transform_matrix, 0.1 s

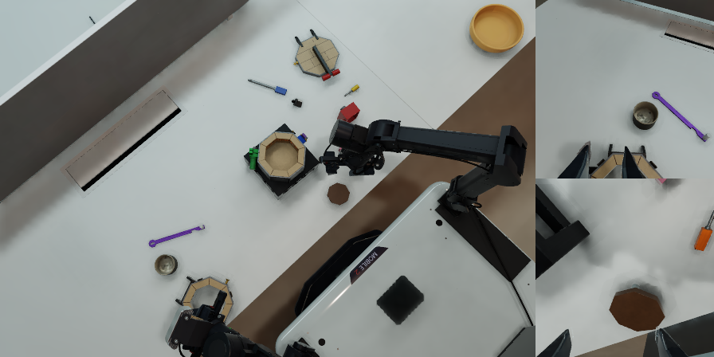R 273 -105 93, 4 29 -96, -65 -72 -24, 61. L 274 414 245, 79 34 -50, 39 -92 0, 24. Camera 204 200 1200, 17 -13 -98, -69 -73 -2
right matrix: 0.755 -0.654 0.042 0.273 -0.636 -0.716 0.289 -0.105 -0.159 -0.245 -0.956 0.093; gripper: 0.061
left matrix: 0.461 0.395 0.795 0.274 0.197 -0.919 0.342 0.414 0.865 -0.001 -0.501 0.245; gripper: 0.024

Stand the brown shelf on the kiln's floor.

right matrix: 0.826 -0.551 0.117 0.260 -0.563 -0.809 0.167 -0.101 0.002 -0.204 -0.979 0.088; gripper: 0.063
left matrix: 0.462 0.393 0.795 0.274 0.197 -0.919 0.340 0.414 0.865 -0.001 -0.502 0.245
